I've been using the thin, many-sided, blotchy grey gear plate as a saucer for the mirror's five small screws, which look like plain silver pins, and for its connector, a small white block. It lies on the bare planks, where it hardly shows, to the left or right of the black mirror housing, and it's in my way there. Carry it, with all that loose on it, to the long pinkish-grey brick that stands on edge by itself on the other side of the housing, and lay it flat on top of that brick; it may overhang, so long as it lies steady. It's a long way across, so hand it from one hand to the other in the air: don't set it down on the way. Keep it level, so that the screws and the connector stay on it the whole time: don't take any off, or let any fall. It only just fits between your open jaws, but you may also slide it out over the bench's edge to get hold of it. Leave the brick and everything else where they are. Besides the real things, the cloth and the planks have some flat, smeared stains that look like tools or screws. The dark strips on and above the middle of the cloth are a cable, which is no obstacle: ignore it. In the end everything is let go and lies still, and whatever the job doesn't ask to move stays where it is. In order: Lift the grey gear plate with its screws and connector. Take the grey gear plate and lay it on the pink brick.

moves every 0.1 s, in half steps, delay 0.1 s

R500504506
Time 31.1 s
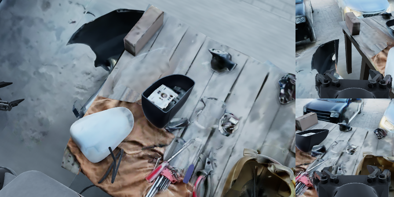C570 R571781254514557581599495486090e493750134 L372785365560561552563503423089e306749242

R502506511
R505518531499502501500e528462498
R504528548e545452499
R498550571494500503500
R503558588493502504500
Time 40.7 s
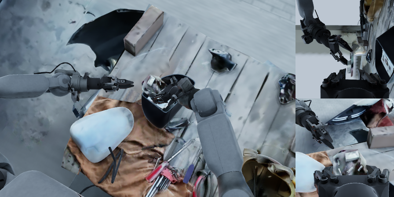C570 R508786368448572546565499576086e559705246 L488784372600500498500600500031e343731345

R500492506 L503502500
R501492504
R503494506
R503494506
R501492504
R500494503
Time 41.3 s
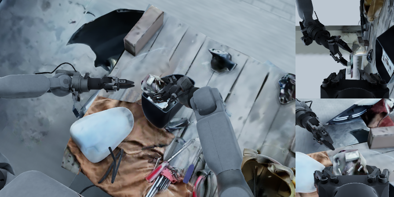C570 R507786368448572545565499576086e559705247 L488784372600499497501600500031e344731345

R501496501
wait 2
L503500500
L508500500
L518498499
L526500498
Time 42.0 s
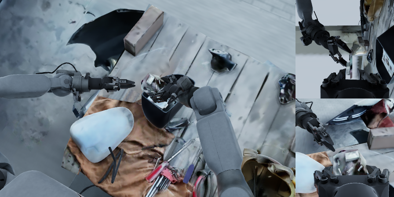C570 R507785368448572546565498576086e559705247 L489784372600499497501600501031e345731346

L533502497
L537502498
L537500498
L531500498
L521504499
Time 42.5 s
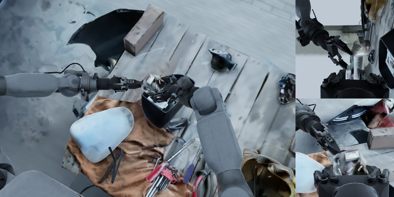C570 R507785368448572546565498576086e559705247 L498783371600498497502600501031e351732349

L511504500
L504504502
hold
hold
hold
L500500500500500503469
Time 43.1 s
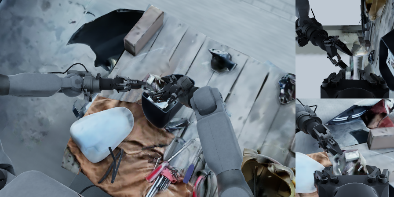C570 R507785368448572546565498576086e559705247 L500784371600499497501600501031e353732350

L500500500500500500469
L500496500500500500480
hold
hold
hold
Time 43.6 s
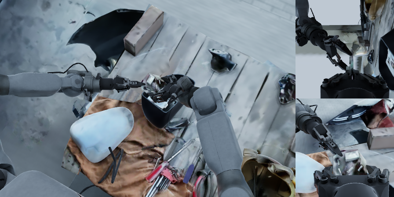C570 R507785368448572546565498576086e559705247 L500784371600499498501600501004e353732350

hold
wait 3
R500500500500500500514
hold
hold
hold
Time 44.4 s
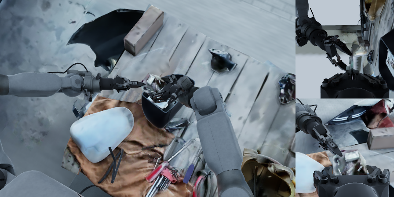C570 R507785368448572546565498576088e559705247 L500784371600500497500600500004e353732350

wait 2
R500498500
R501496499
R507486493
R512478489
R523472481 L500500503
R532470473 L498502507500498500497
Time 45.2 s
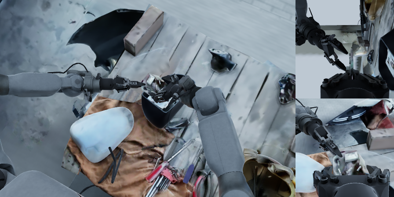C570 R509782367448572546565498576089e559704244 L500784371600500497500600500004e353732350

R550474459 L492504524500492500497
R558476451 L487506539500486500496
R561480451 L479510563500476500497
R558482454 L475512578500470500497
R541490467 L468514592500466500497
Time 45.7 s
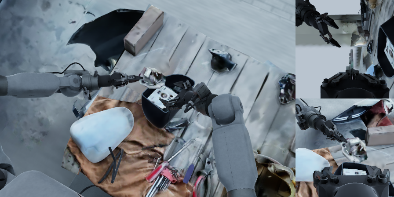C570 R521775357448572546565498576089e561703234 L497785381599500510500600500004e351733349

R525494480 L467514602500462500497
R509498489 L464516608501460499497
R503502494 L464516605501460499497
R500504497 L465518603500462500497e519506509
R500504497 L470516597500464500497e531502512
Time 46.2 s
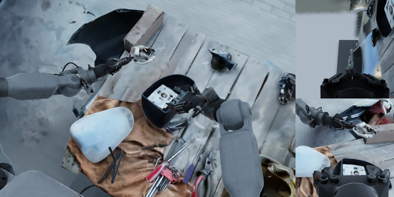C570 R525774354448572546565498576089e562703229 L487790408590500544500600500004e351737348

R500504497 L473524588501468501497
R500504497 L475532578501472501497
L479542566500478500497
L482546557501480499497
L484550550501482499497e548518513
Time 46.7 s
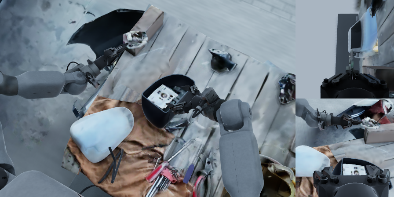C570 R525774354448572546565498576089e562703229 L479797429576500565500600500004e358740351

L486550543500486500497e550512513
L490538534503490503497
L492528529501492501497
L497522517
L498510510501496499496e525494507
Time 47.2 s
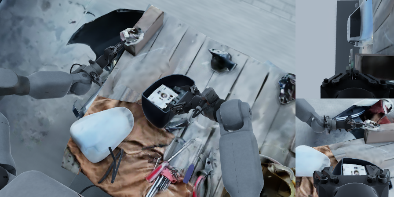C570 R525774354448572546565498576089e562703229 L476807437569500573500600500004e366744353

L501502504e522488506
L507500499
L501496501
L503496500
L503498500
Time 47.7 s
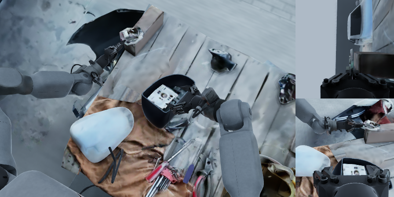C570 R525774354448572546565498576089e562703229 L476808439567499574500600501004e370743354

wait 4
L500504500
L500508500
L500510497
L500512497e518490505
L500512500e522486506
L501508499
L499506501
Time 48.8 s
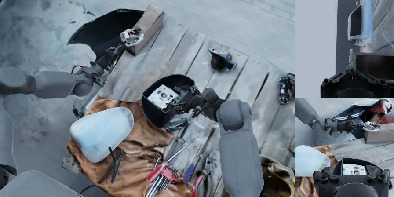C570 R525774354448572546565498576089e562703229 L476810438568499574501600501004e373743355

L499510501
L500512500
L499512499e520490504
L500508500e521486505
L501506499
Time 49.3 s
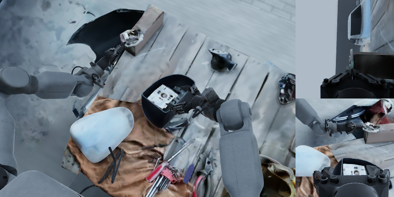C570 R525774354448572546565498576089e562703229 L476813438567499574501600501004e375743355

L499504501
L499508501
L500510500
L500510500e518492502
L499512499e520490504
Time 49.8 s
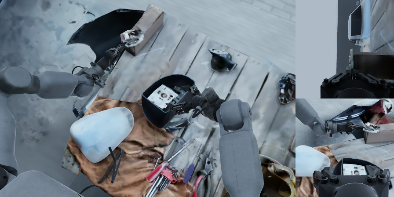C570 R525774354448572546565498576089e562703229 L476813439567498574501600501004e377742355

L500500500500500500496
L500500500
hold
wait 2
L501502499500500500517
L500502500500500500517
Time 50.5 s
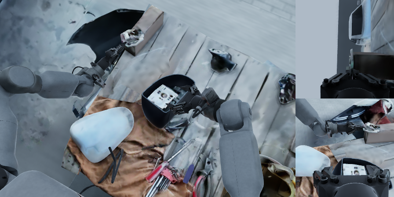C570 R525774354448572546565498576089e562703229 L476813439567498574501600502005e380741356

L500502500500500500514
hold
hold
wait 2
L496500496
L493500493
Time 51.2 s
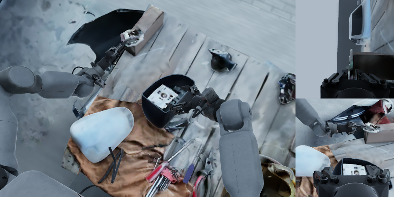C570 R525774354448572546565498576089e562703229 L476813439567498574501600502020e380741356

L482500481
L471498472
L467482465500504503500e470462500
L470464462499508501500e463448499
L474442472500510500500
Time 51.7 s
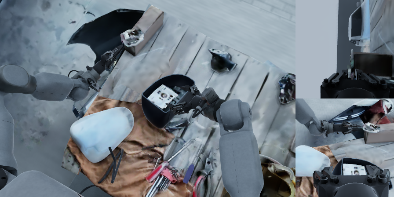C570 R525774354448572546565498576089e562703229 L471811433569498573501600502020e374737355

L480436475500512500500
L488452484500508500500
L492470491500504500500
L496492493
L496498498
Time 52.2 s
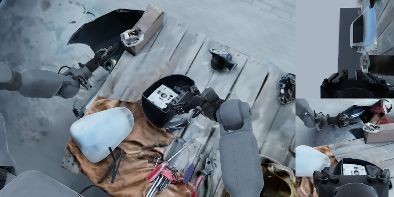C570 R525774354448572546565498576089e562703229 L468800429573497568502600502020e366727354

hold
hold
hold
hold
hold
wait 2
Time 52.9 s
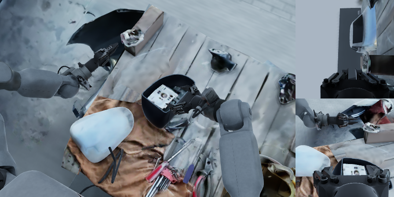C570 R525774354448572546565498576089e562703229 L468800428573498568501600502020e366727354

hold
hold
hold
hold
hold
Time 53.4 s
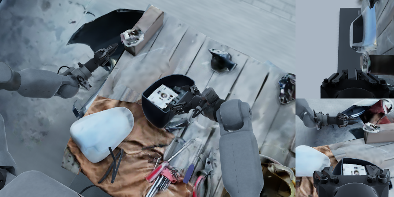C570 R525774354448572546565498576089e562703229 L468800428573498568501600502020e366727354

done
